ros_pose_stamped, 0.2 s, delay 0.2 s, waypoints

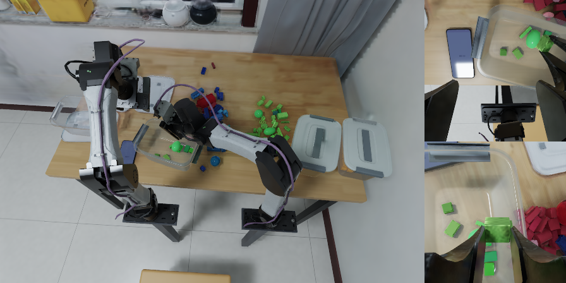R 292 170 176, 42 76 -50, 91 -37 20, 27. L 281 270 310, 50 -2 -87, -2 -100 1, 87. Camera -197 -21 930, 50 3 -87, 6 -100 0
right_pose: {position: {x: 0.2925, y: 0.1699, z: 0.1762}, orientation: {x: -0.691, y: -0.522, z: -0.458, w: 0.203}}
right_gripper: {position: 0.0266}
left_pose: {position: {x: 0.2808, y: 0.2700, z: 0.3099}, orientation: {x: 0.967, y: -0.007, z: 0.256, w: 0.006}}
left_gripper: {position: 0.0870}

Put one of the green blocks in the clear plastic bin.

right_pose: {position: {x: 0.2779, y: 0.2058, z: 0.0985}, orientation: {x: -0.709, y: -0.560, z: -0.379, w: 0.199}}
right_gripper: {position: 0.0000}
